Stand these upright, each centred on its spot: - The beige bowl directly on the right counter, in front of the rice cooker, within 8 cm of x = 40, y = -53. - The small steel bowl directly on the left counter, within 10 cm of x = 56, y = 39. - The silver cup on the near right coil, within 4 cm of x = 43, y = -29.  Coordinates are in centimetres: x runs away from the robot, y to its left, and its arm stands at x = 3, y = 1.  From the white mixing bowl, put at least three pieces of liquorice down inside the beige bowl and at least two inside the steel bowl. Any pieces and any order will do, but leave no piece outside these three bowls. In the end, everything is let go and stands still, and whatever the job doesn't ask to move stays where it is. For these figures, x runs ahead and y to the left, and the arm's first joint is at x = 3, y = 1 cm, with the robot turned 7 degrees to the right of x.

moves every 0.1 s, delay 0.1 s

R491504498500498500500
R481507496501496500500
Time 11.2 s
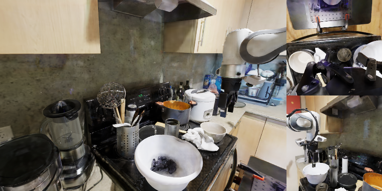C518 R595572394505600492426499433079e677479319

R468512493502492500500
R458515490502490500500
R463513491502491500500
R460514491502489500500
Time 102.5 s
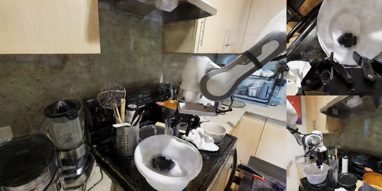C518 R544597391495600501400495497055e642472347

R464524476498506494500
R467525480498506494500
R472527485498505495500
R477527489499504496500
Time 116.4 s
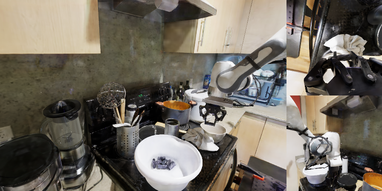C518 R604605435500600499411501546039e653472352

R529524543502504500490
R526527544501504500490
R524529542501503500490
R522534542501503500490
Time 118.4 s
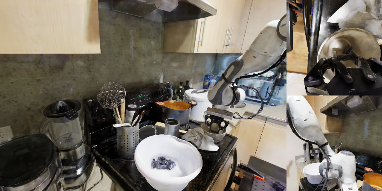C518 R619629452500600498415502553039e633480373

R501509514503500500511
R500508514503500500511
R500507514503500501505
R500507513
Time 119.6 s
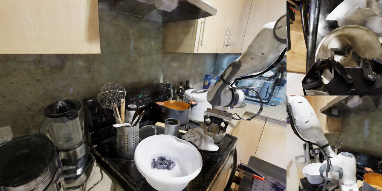C518 R619630453500600499415500553050e632481374

R501504509
R500504509
R500504508
R500505508
R500505508
R500505508
R501504508
R501504508
R501504507
R500504506
R500503506
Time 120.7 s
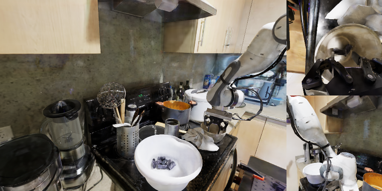C518 R619631454500600500415500553050e632482375

R500503505
R500502504
R500502503
R500501503
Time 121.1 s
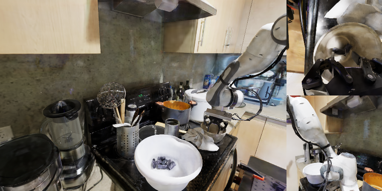C518 R619631455500600500415500553050e631482375

R501501503
R501501503
R501501503
R500501503
R500501503
R500501503
R500501502
R500501502
R500501502
R500501502
R500501502
R500501502
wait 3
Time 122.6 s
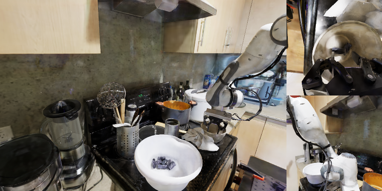C518 R619631455500600500415500553050e631482375

hold
R499489498
R498478497
R492464488
R486452477500501501500
R475444462500503502500
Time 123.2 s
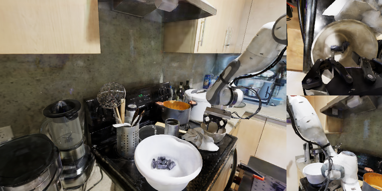C518 R618626457500600502415499552050e634480371

R468441449500504503500
R466450445500504504500
R467460445500504504500
R470470448500504503500
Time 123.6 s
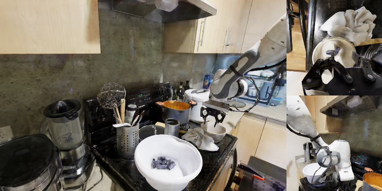C518 R606612447498600504416496554050e644474360

R480481460499503502500
R479485462500504501483
R477488463500504501483
R472488460500504501486
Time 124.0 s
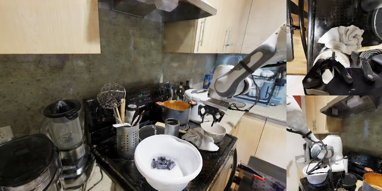C518 R597607438494600505418493557036e650472353

R479490466500503500495
R478489466501503500500
R478489465501504501500
R473488462502504501500
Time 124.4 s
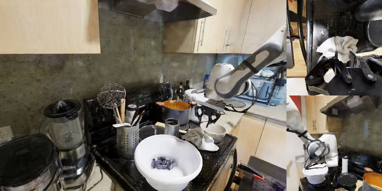C518 R589604431493600506420491559033e652472350

R480490468502503501500
R479490468502503501500
R478490467502504501500
R473489464503504502500
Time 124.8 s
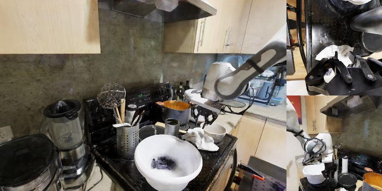C518 R579602422492599507422489561033e653472347

R481491471503503501500
R480491470503504501500
R479491470503504501500
R473490466503504502500
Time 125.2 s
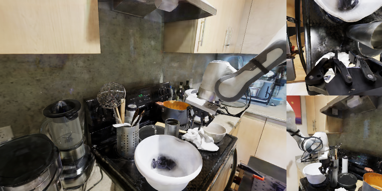C518 R571600416490599509423487563033e653472344

R480492472503503501500
R479493472503504501500
R478493473503504501500
R472492470503505502500
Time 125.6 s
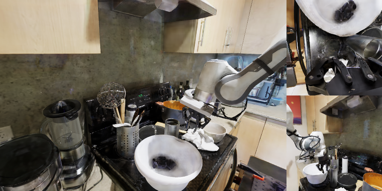C518 R562598407488599511426484565033e652472342

R479493477503504501500
R476495477503503501500
R473497478504504501500
R467499475504504501500
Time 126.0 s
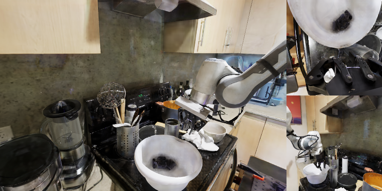C518 R553596399486598513428481566033e650472341

R473501480503503500500
R471505481502503500500
R468508482502504501500
R463510479503504501500
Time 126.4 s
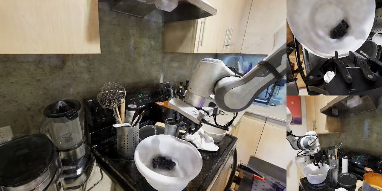C518 R544597393485598515429479568033e645472342

R471509484502503500500
R469512484502503500500
R468513485502503500500
R467514485503503501500
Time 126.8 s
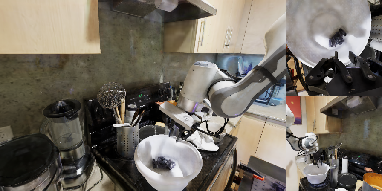C518 R536599388485598516431478569033e639473344

R469517487502503500500
R473517490
R478516493
R481514495
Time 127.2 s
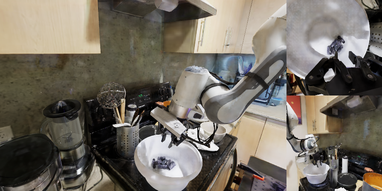C518 R528604384485597517432478570033e632474348

R486510496
R490509498
R494509499
R495509500
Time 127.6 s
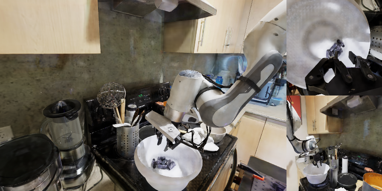C518 R525606383485598516432478570033e628476350

R496510501
R496510501
R497509502
R498506502
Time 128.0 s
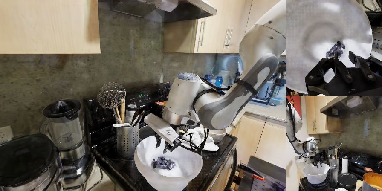C518 R524609383485598516432478570033e626476351

R499503503
R499501503503501501500
R500500503503501501500
R501500502
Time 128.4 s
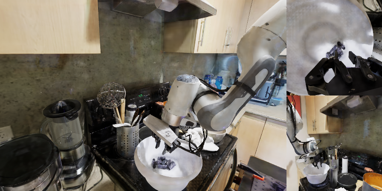C518 R524609383485597517432478570033e625477352

R501501502
R501501502
R502501502
R502501502
R502501502
R502501502
R501501502
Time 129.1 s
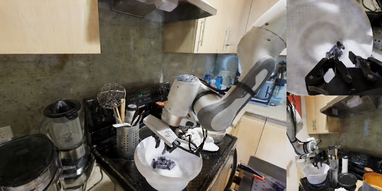C518 R524609384485597518432477570033e624477352

hold
hold
hold
hold
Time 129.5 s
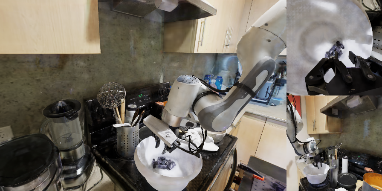C518 R524610384485597518432476570033e624477352

R500509502
R498519504
R497533507
R495540508
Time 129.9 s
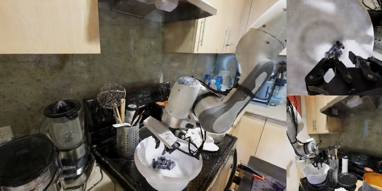C518 R524613385484597519433475570033e622478354

R493535508
R491532507
R490526507
R491522506
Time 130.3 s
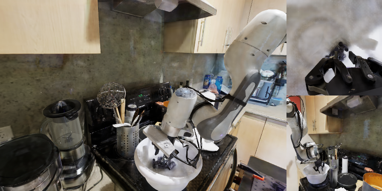C518 R523624387485597519432476570033e615482358

R492516505
R493513504e484508498
R493511504e486507495
R494510502
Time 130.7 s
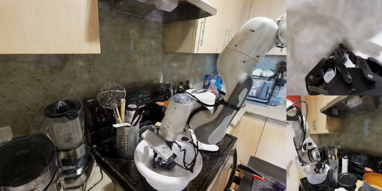C518 R522629388485597519432476569033e610485359

R494509501
R495509501
R495509502
R496507502
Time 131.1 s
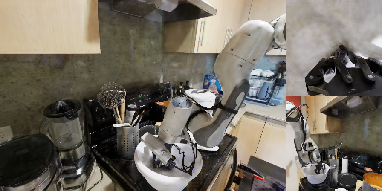C518 R522632389485597519432476569033e607487358

R496505502e492504494
R496503501e494503493
R496501500
R497500499
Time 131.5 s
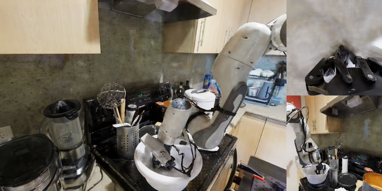C518 R521633389485597520433475570033e606487357

R497500500
R498500501
R498500501
R498500500
R498500500
R498500500
R498500500
R498500500
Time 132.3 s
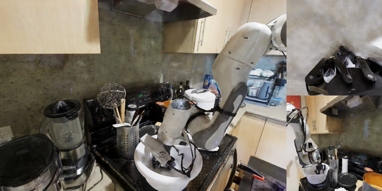C518 R521633389485597519433475570033e605488357

R498500500
hold
hold
R499500500500500500467
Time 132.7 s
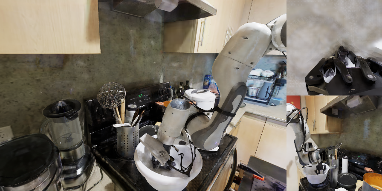C518 R521633389485597519433476570033e605488357

R500500500500500500467
R500500500500500500470
R500500501500500500478
R501500501500500500484
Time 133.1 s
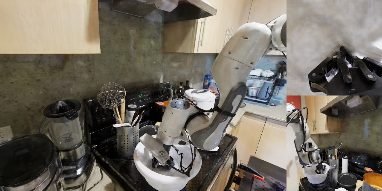C518 R521633389485597519432476570016e605488357

R501500501500500500484
R501500501500500500484
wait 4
R500492499
R498484497
R496470494
R495457491
R497448490
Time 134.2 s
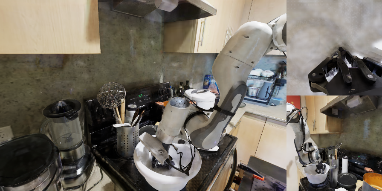C518 R518629388483597518433475570016e607486356

R500443489
R503448490
R505454491
R508469494
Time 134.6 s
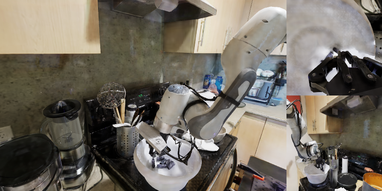C518 R515614385483597519433475570016e615481353

R509481496
R510491497
R510495498
R510496497
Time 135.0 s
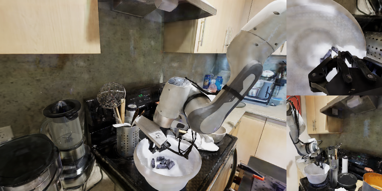C518 R515612385483597519433475569016e617480352

R510496497
R510495497
R509495497
R509495497
R509495497
R509495497
R509495497
R508495498
R507495499
R505496499
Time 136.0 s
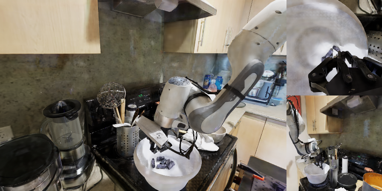C518 R517611385485597519432476570016e618479352

R502498500
hold
hold
hold
